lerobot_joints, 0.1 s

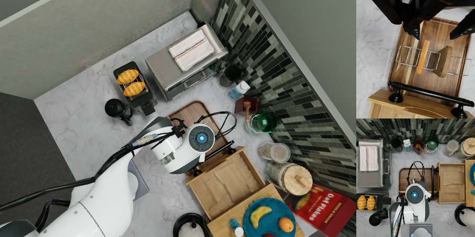R joints 1 -12 5 -142 2 130 81, 453 49 225, 1 0 -100, 97 23 1, 63. Camera 398 90 1043, 6 8 -100, 86 -52 1
{"j1.pos": 1.0, "j2.pos": -11.8, "j3.pos": 5.2, "j4.pos": -141.7, "j5.pos": 1.7, "j6.pos": 130.0, "j7.pos": 81.3, "grip.pos": 74}

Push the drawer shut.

{"j1.pos": -3.0, "j2.pos": -7.8, "j3.pos": 1.9, "j4.pos": -140.0, "j5.pos": 0.7, "j6.pos": 132.1, "j7.pos": 83.6, "grip.pos": 74}
